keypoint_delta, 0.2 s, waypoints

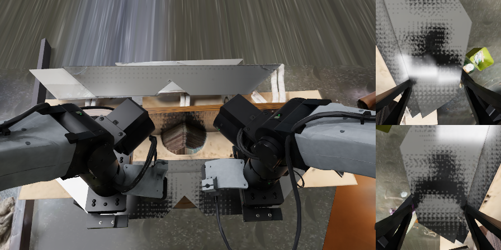R 129 530 149, -1 100 -3, -5 3 100, 97. L -131 530 137, 0 100 -4, 4 -4 -100, 98. Camera 547, 1 87 49, 100 -1 0

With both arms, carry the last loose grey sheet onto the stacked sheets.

R504500485504513522504487530 L502502487497515525495486534
